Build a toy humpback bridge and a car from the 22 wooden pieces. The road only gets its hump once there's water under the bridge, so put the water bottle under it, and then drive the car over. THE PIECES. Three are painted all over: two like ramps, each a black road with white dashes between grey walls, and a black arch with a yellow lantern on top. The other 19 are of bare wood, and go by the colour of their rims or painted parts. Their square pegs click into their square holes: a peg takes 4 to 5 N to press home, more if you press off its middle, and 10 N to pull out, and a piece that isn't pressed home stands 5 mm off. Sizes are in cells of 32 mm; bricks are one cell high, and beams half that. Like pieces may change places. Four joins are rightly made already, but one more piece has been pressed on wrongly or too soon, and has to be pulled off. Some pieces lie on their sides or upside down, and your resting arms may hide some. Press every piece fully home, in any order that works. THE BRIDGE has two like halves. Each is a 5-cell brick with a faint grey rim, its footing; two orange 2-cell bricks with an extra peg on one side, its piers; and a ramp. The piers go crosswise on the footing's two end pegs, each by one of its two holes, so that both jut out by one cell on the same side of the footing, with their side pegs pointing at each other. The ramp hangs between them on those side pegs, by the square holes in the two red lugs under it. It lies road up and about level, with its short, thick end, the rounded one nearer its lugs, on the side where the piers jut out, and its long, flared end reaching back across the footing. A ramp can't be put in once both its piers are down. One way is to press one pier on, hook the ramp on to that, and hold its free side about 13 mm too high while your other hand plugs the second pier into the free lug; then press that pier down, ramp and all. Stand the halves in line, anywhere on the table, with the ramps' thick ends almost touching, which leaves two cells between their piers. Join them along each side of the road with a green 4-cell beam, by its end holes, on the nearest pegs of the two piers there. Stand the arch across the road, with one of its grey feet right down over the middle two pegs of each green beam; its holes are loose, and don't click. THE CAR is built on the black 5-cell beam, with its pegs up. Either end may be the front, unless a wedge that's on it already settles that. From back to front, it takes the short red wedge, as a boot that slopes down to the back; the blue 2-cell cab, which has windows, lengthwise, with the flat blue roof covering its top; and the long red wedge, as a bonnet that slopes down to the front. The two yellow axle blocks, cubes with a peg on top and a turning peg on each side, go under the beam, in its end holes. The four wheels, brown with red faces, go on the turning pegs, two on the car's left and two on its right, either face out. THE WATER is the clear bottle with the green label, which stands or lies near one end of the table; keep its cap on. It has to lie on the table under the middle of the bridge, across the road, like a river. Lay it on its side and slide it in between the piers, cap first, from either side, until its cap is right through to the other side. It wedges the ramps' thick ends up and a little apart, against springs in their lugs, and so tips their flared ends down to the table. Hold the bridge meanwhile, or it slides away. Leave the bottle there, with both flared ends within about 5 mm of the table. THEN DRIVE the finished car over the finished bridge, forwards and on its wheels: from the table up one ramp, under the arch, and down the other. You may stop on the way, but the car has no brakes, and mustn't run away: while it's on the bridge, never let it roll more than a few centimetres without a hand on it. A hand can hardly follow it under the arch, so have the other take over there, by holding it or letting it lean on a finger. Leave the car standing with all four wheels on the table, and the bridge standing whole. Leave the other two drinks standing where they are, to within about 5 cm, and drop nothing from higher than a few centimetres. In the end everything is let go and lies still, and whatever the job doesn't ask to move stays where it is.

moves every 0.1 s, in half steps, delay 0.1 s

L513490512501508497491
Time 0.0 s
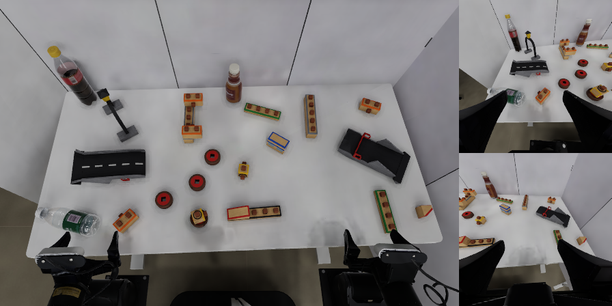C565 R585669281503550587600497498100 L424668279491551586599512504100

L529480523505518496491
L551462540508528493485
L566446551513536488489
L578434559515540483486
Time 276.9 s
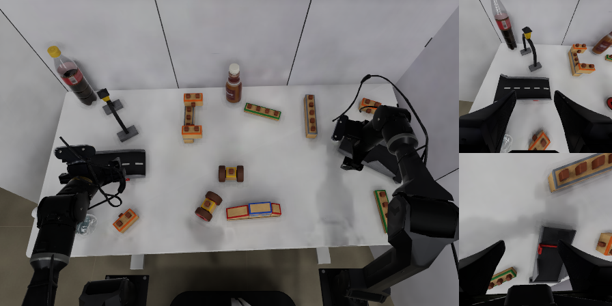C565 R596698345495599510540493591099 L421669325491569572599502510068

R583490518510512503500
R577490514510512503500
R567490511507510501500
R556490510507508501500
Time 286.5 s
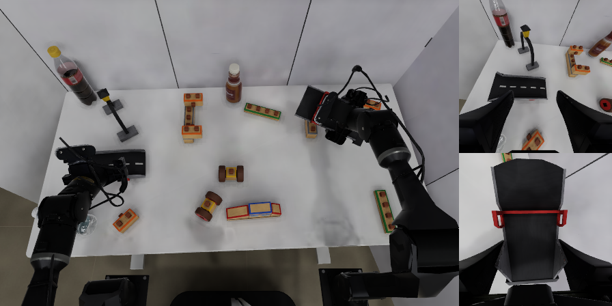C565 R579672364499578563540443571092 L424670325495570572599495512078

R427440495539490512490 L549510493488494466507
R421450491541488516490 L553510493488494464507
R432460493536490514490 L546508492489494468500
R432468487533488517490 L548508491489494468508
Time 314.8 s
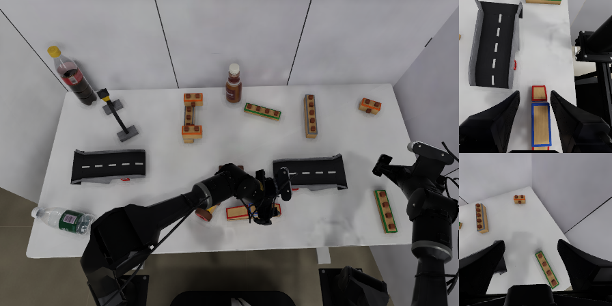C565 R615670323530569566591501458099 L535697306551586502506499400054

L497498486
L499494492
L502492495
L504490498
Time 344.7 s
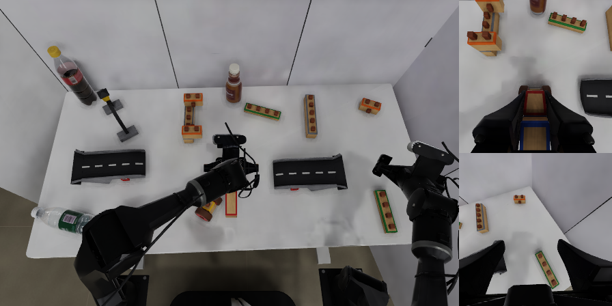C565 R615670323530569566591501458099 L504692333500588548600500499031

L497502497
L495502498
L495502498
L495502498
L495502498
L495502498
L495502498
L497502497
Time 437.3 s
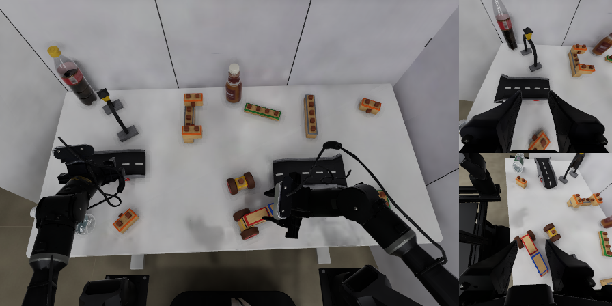C565 R525670297435574516517493598052 L421668325491569572599502511047

R529508512475542497500
R529504514475542497500
R532502515477544496500
R530500516480544498500
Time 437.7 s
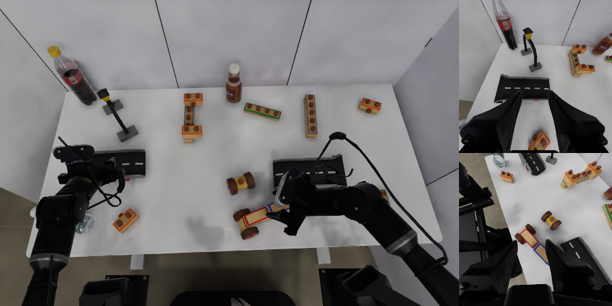C565 R530673298442579518539508592052 L421668325491569572599502511047

R530500516480544499500
R530500516481544501500
R530498516483546500500
R531496518483546500500
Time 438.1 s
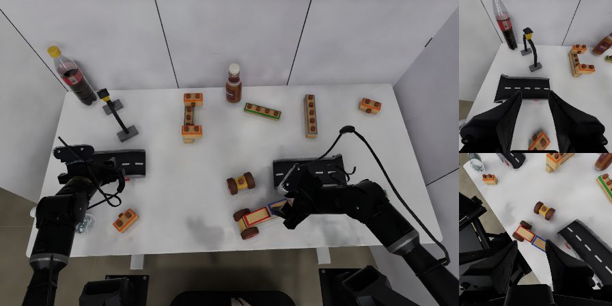C565 R534674300448583520560518578052 L421668325491569572599502511047

R533496517485546500500
R533496517485546500500
R532496515487546501500
R533496517487548501500
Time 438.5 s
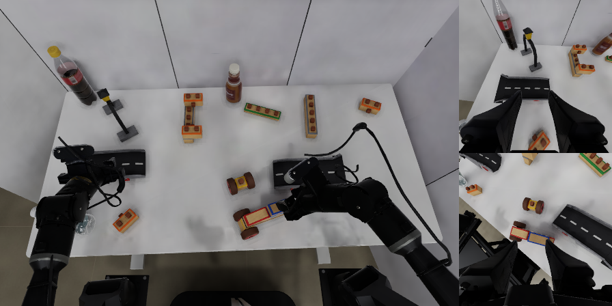C565 R539675302455586523578524558052 L421668325491569572599502511047

R535496516487548501500
R535494518490548502500
R535494516490548502500
R535494516492548501500
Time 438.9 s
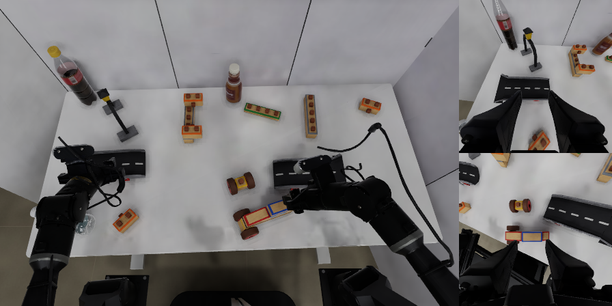C565 R544676304463589526590528533052 L421668325491569572599502511047

R535492516493548503500
R535492518494548502500
R537492517494548502500
R536490515495548504500
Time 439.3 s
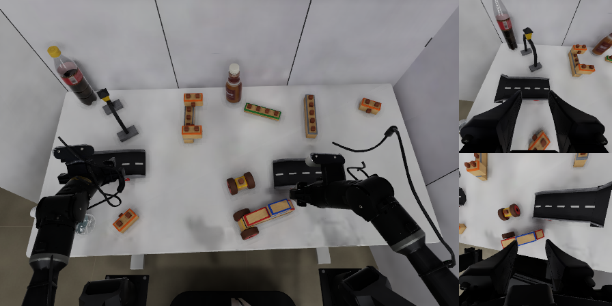C565 R549676306471591529596529506052 L421668325491569572599502511047

R536490515497548503500
R536490515497548503500
R538490515499550503500
R538488515500550504500
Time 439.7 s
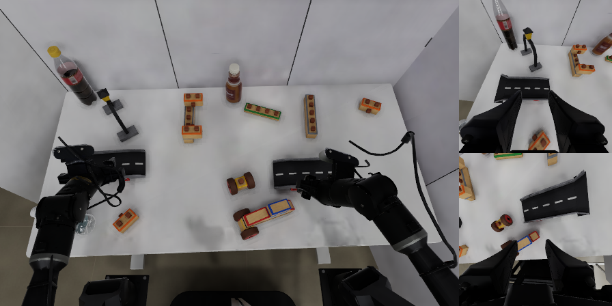C565 R555675308479592532594529480052 L421668325491569572599502511047

R538488513500550504500
R538488513502550504500
R539488512502548504500
R540486514504550505500
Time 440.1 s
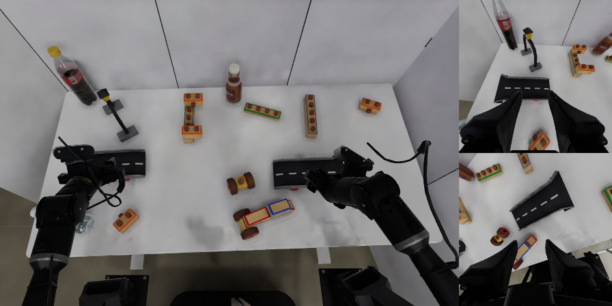C565 R560675309487593535584529454052 L421668325491569572599502511047

R539486512504550505500
R539484512504548505500
R541484509506548504500
R541484509507548506500
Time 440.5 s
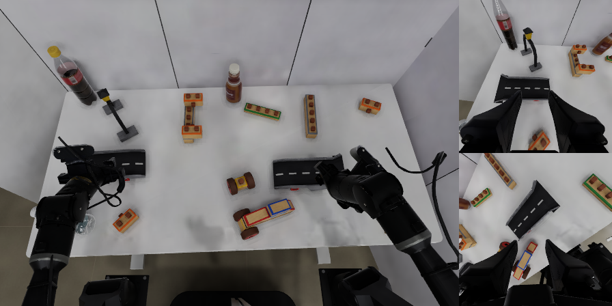C565 R566674311495593537568530433052 L421668325491569572599502511047

R541484509509550505500
R537486511507548506500
R534488510507546506500
R505508507497534508500
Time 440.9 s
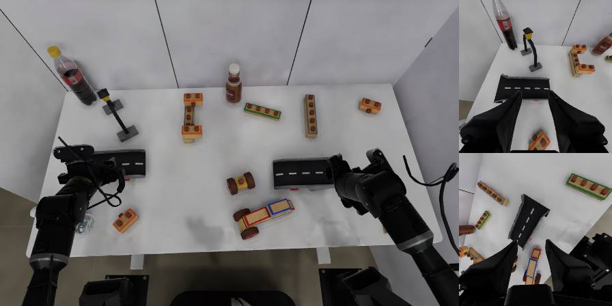C565 R571672312503592539546533418052 L421668325491569572599502511047

R479526506489524509500
R451544503480510510500
R436552498476500510500
R428556493474496511500
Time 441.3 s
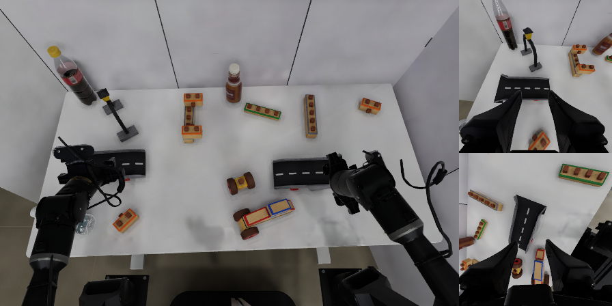C565 R568676313505595532534529410052 L421668325491569572599502511047

R426554487474494511500
R427554484474496511500
R429552484474496511500
R449534491484498509500
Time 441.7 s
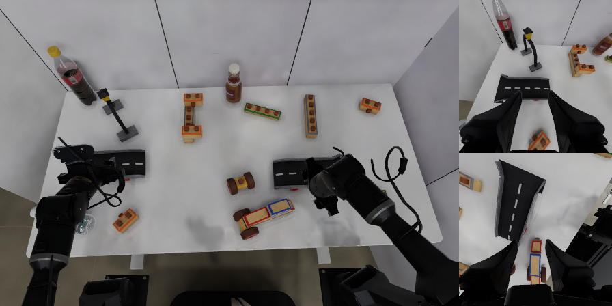C565 R558686310501599516536515408052 L421668325491569572599502511047

R455530490486498508500
R459526489488498507500
R458528487488498507500
R462524487490500506500
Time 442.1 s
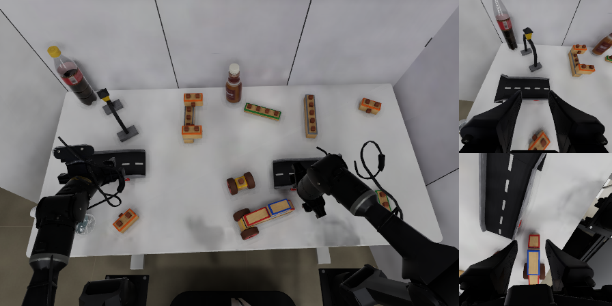C565 R551691308499600506537506407052 L421668325491569572599502511047

R471518492491500506500
R475514493493500505500
R476512495495500504500
R478512494495500504500
